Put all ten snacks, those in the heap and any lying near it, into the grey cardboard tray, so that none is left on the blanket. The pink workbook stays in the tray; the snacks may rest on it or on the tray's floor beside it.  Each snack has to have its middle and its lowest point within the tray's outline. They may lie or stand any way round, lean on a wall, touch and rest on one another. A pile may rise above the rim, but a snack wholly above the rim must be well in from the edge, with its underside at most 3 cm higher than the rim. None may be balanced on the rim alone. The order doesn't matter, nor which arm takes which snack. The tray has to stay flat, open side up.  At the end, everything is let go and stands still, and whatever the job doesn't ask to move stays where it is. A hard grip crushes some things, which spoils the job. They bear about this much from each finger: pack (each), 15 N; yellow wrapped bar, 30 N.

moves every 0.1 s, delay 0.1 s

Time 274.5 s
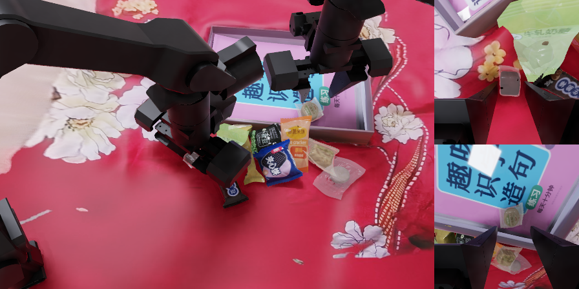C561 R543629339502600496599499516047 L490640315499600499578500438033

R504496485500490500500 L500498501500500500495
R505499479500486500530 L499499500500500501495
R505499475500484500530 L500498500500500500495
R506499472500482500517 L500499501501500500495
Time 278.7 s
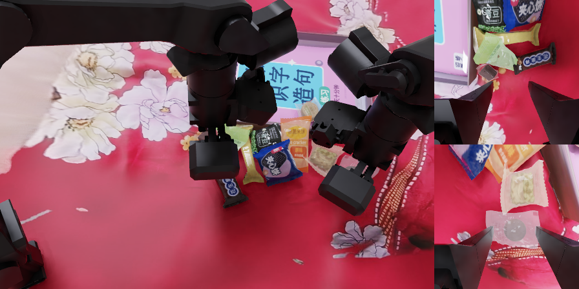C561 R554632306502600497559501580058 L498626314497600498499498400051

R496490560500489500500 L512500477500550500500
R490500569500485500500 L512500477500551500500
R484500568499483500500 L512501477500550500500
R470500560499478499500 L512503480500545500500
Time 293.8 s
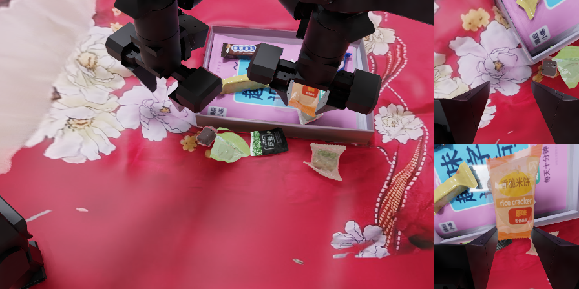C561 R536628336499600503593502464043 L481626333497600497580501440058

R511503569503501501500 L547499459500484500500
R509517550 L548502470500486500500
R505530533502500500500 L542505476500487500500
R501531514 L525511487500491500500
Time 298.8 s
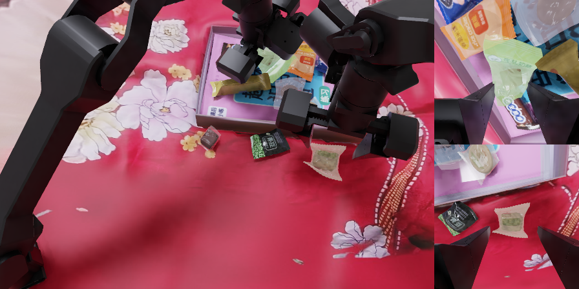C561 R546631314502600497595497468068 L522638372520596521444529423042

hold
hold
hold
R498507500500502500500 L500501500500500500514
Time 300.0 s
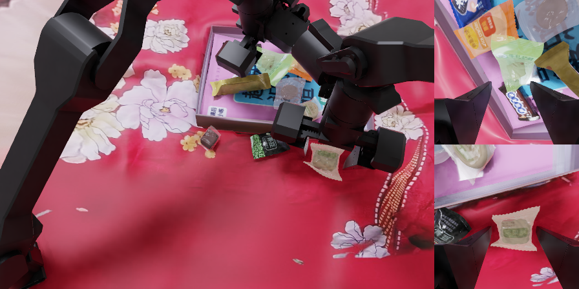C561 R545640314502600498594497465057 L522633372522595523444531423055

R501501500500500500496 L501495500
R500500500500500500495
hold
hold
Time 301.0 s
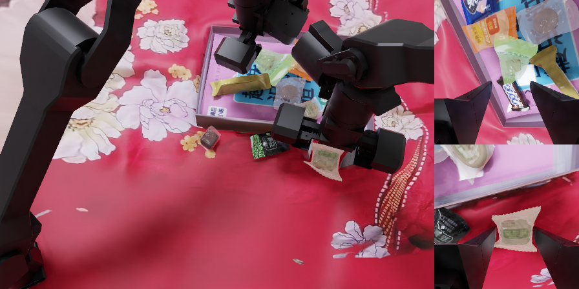C561 R545639314502600498593498465050 L519628369520595522456529415053

R506469523500517500500 L461501463483455497495
R512470544500533500500 L463500459484454498495
R517482562500546500500 L470499454486456500495
R518496566500549500500 L474500451486457501500
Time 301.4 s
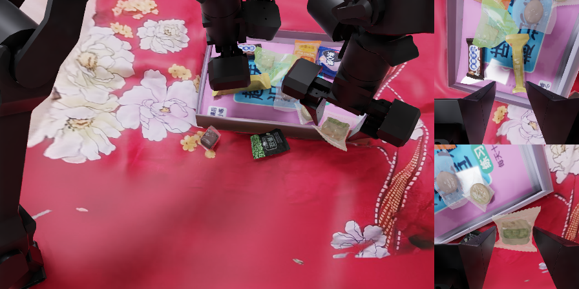C561 R548628326501600497579497439050 L504627355511599512516511402042

R515517553500538500500 L482500447487459502500
R510531537500526500500 L487500446489461503500
R504531516499511500500 L493502452492467505500
R502524506500503500500 L496504458493473505500
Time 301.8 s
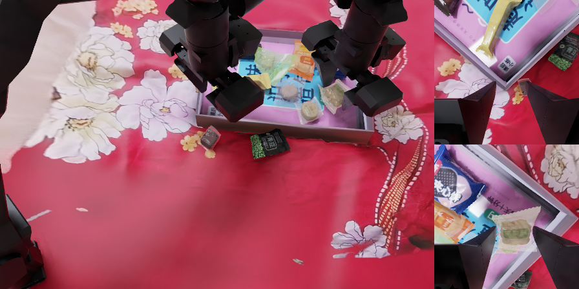C561 R553636344501600497542496409050 L498626334502600502565500424042

R501512500 L499510473496484503500
R500505500 L499515485498491502500
L499511495499497501500
L500503499
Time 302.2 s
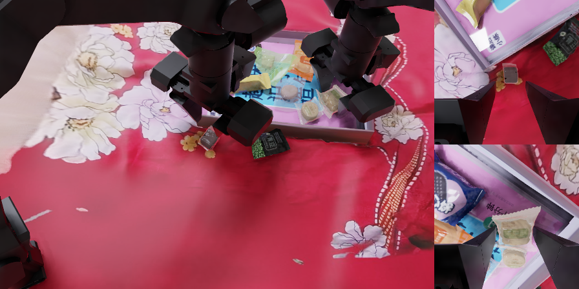C561 R554641345501600497541497409050 L497630325497600498580501440042

hold
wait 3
R500501500500500500514 L501507499501498500500
R499501500500500500513 L501515497501496500500
R500498500500500500507 L501519498501497500500
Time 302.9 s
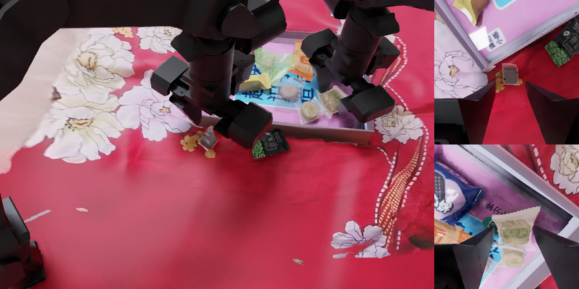C561 R554641345501600497541497409061 L497632324497600498581501441042

R500496499 L500520499
R500488500 L499515500500500500495
R500480500 L500510500499500500495
R500474500 L500504500500500500495
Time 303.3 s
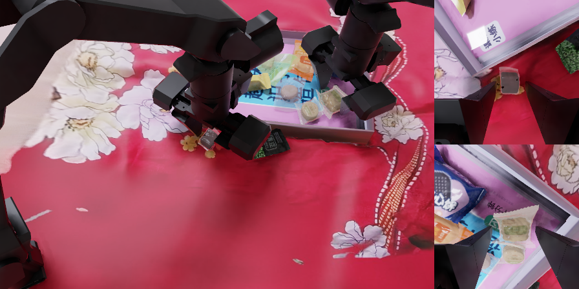C561 R554638345501600497541497409062 L497638324497600498582502443037

R500472500 L500503499500500500495
R500483500 L500502500500500500495
R500494500 L500501500500500500495
L500500500500500500495
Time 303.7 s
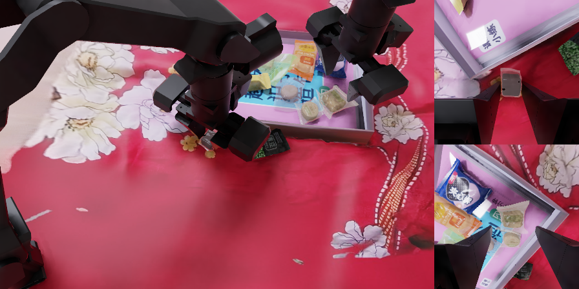C561 R554629345501600497541497409062 L497640324497600498582502443029

L500500500500500500495
L501500500500500500495
L500500500500500500495
R506495492500494500500 L500491500500500500495
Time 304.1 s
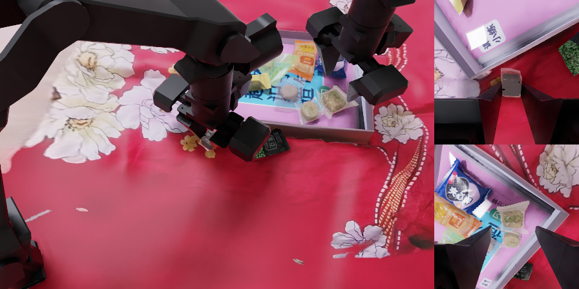C561 R554629345501600497541497409062 L497640324497600498582502443023

R512489485500488500500 L500482500500500499508
R519490466500474500512 L506470511500491499500
R524493450500463500512 L512464522500482500500
R510495445500455500505 L519479536500470500500
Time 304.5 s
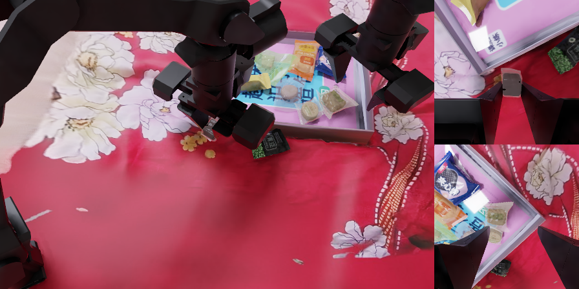C561 R559626335501600497562497422072 L499631327498600498586501449022

R495494448500453500500 L522500544500464500500
R484496459500458500500 L516520533500474500500
R482497469500464500500 L509529518500486500500
R485498480500474500500 L504527505499496500500
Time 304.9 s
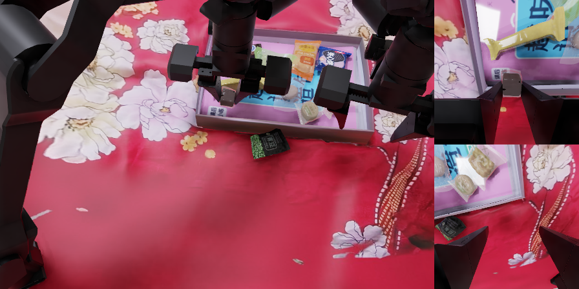C561 R557623317502600497596498471072 L505633340497600498599503486022

R489498486500481501500 L501519501
R496499494500491500500 L500509500
R498499498 L500503500
hold
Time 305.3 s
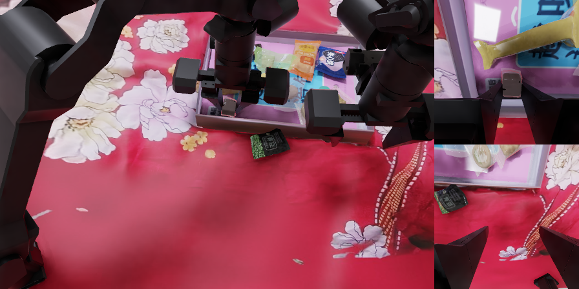C561 R554623312502600497600498493072 L505640341497600497599503488022

hold
hold
hold
L500501500501500500514
L500502500501500501513
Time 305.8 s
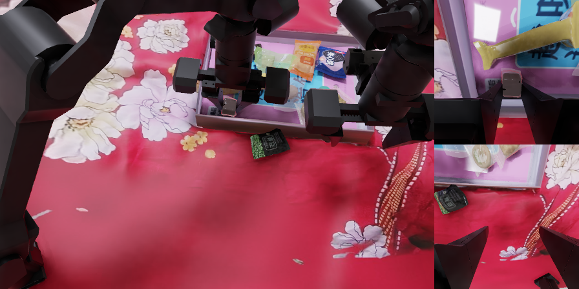C561 R554623312502600497600498493072 L506640341497600497599503488025

L499499500501500501507
L500496500
L499484500
L498471500
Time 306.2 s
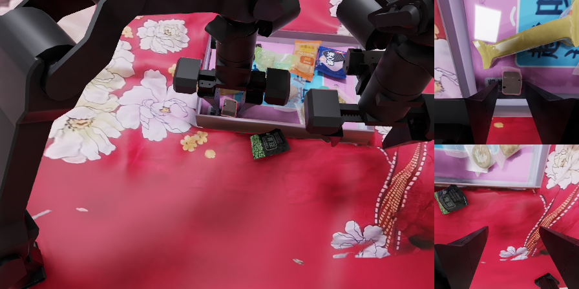C561 R554623312502600497600498493072 L506639341497600498599503487036

R488502503500496500500 L474465498500495500500
R476504508500492500500 L451467495500491500500
R456506513500488500500 L435478494500486500500
R442508517500485500500 L430487493500485500500
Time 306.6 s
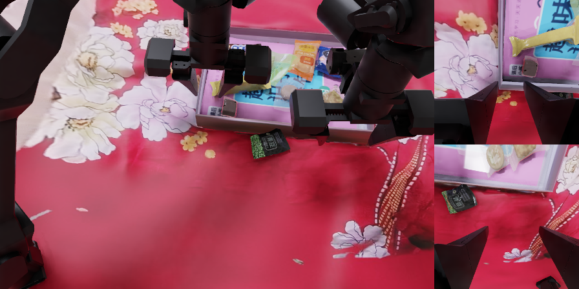C561 R547624314502600497600498500072 L493626340497600498600503496036

R441509517500486500500 L436493493500485500500
R449510515500488500500 L443494495500485500500
R468513509500493500500 L460495496500489500500
R482515505500496500500 L472497497500492500500
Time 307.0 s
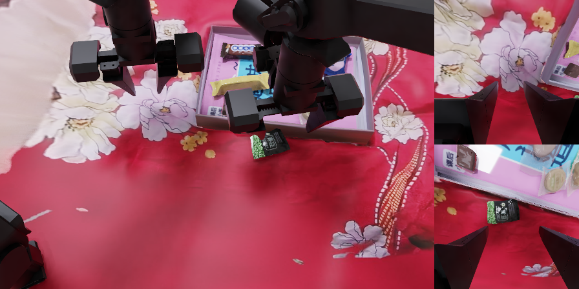C561 R526628320502600497598498517072 L469622338497600497599503517036

R494510502 L487498498500496500500
R498503501 L496499499
hold
hold
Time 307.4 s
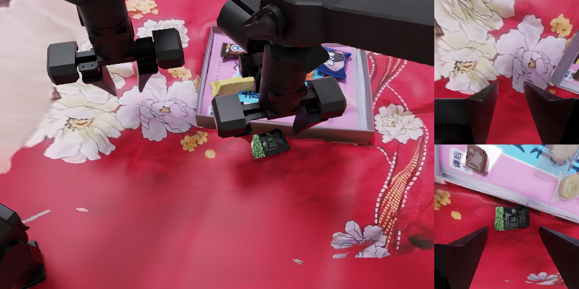C561 R523631321503600497598498519072 L464621337498600497598503522036

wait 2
R500508498
R499516496500498500500
R499520498
R499520499
R500515500500500500495
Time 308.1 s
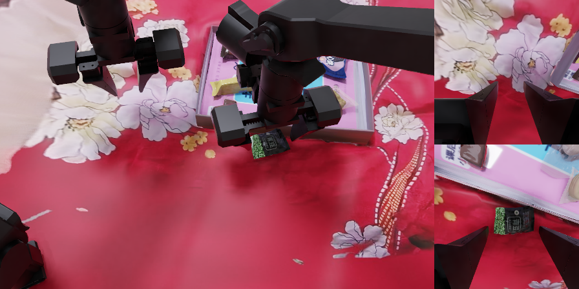C561 R523637320502600498598498521072 L464621337498600497598503522036

R500509500500500500495
R500505500500500500495
R500504500500500500495
R500502500500500500495
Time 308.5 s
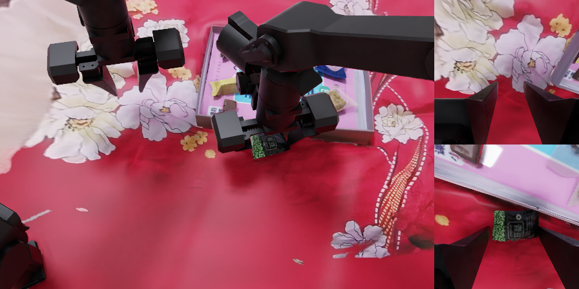C561 R523640320502600498598498521062 L464621337498600497598503522036

R500501500500500500496
R500501500500500500495
hold
hold
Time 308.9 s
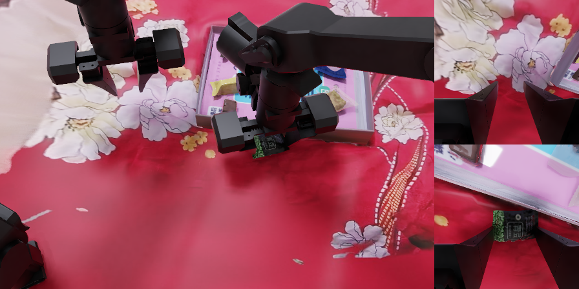C561 R523640320502600498598498521055 L464621337498600497598503522036

hold
hold
R501500500500500500495
R500499500500500500495
R500489497500501500495
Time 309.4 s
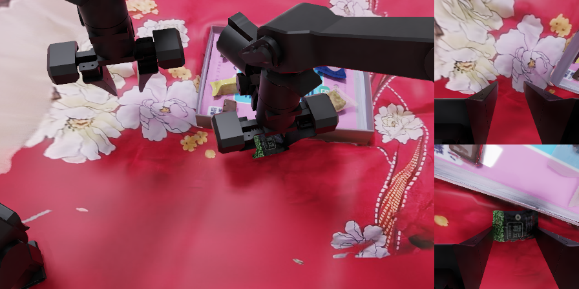C561 R523640320502600498598498521055 L464621337498600497598503522036

R499480494500501500508
R498466505500505500500
R500457516500509500500
R502474537500518500500
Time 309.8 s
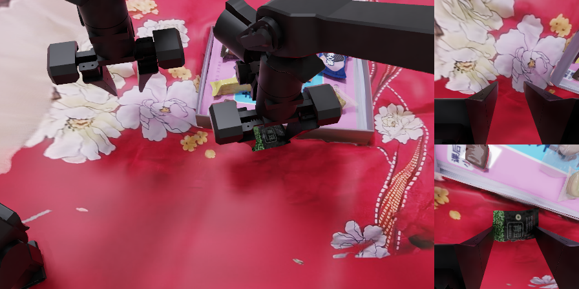C561 R522631321502600498599498517054 L464621337498600497598503522036

R502497552500524500500
R502520541500518500500
R501531522500510500500
R500529507
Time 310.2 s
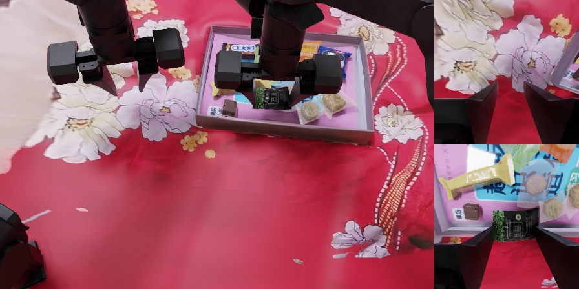C561 R523632337502600497600497491054 L464621337498600497598503522036

R500521503
R500509500
R500503499
hold
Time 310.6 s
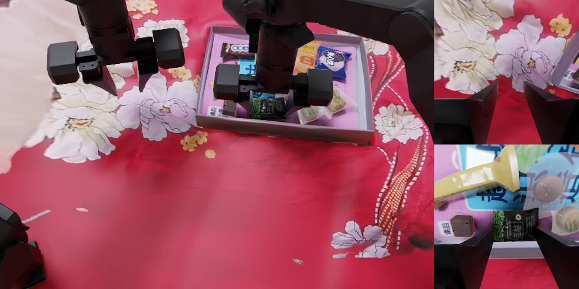C561 R523640338503600497599497489054 L464621337498600497598503522036

hold
hold
R500500500500500500514
R500501500500500500513
R500499500500500500507
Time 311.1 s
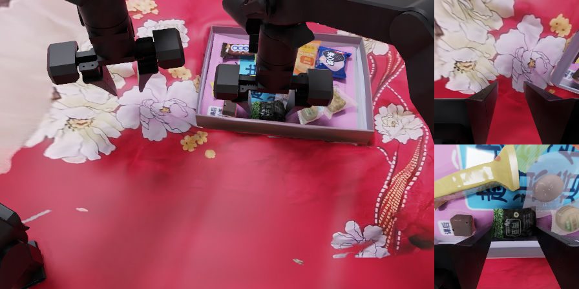C561 R523640338503600497599497489065 L464621337498600497598503522036

R500497500
R500485500
R500475500
R503460495
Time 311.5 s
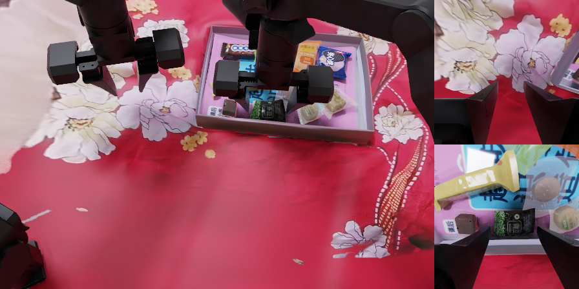C561 R523636338502600497599497489066 L464621337498600497598503522036

R507450490
R513456481
R516467475
R514481478
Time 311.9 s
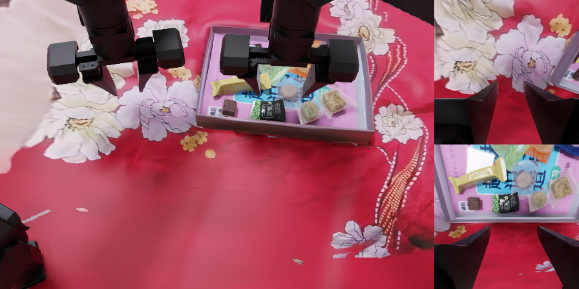C561 R527619333502600497599497489066 L464621337498600497598503522036

R511488483
R506495491
R501499498
R500500500
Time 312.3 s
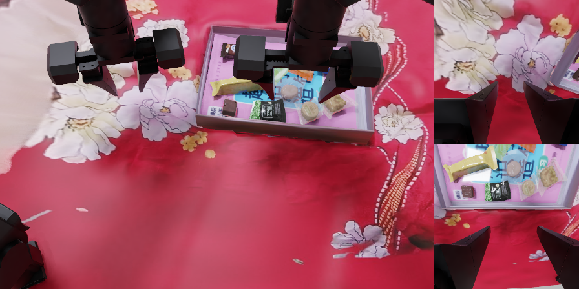C561 R530614327502600497599497489066 L464621337498600497598503522036

hold
hold
hold
hold
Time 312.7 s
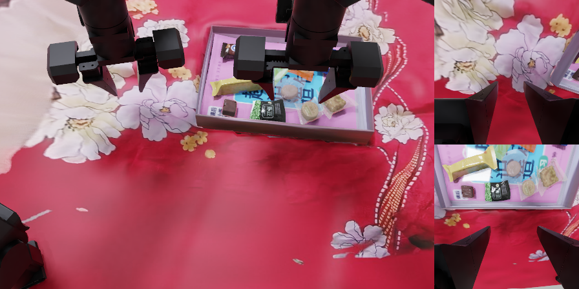C561 R530614327502600497599497489066 L464621337498600497598503522036

hold
hold
hold
hold
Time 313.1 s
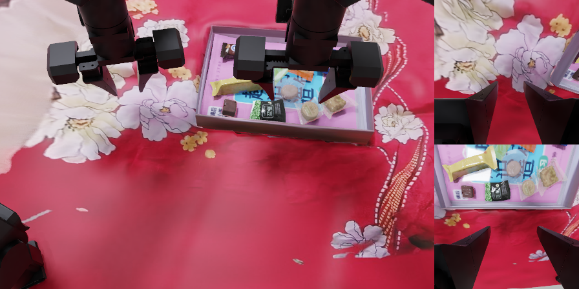C561 R530614327502600497599497489066 L464621337498600497598503522036

hold
hold
hold
hold
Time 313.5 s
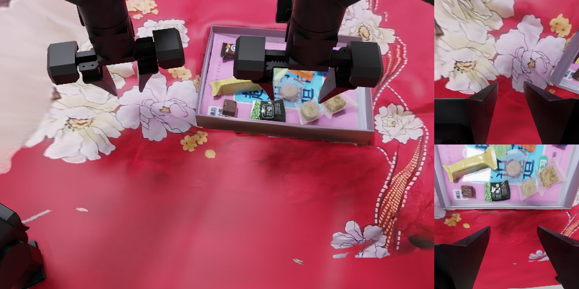C561 R530614327502600497599497489066 L464621337498600497598503522036

done
